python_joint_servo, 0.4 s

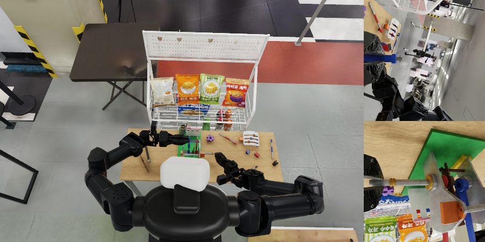R joints 135 -100 -77 -126 10 22 -26, 387 -205 76, 77 47 -43, 50 -3 87, 11. L joints -57 43 -92 -79 77 -16 -55, 429 -22 200, -5 -100 0, -96 5 26, 12. Camera -112 20 1347, 50 -1 -86, 0 -100 1
right.servo_j([2.357, -1.750, -1.350, -2.197, 0.174, 0.381, -0.450])
right.gripper.move(0.011)
left.servo_j([-0.991, 0.755, -1.602, -1.379, 1.339, -0.282, -0.962])
left.gripper.move(0.012)

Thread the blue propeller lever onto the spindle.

right.gripper.move(0.000)
left.servo_j([-0.994, 0.718, -1.600, -1.316, 1.375, -0.249, -1.001])
left.gripper.move(0.000)
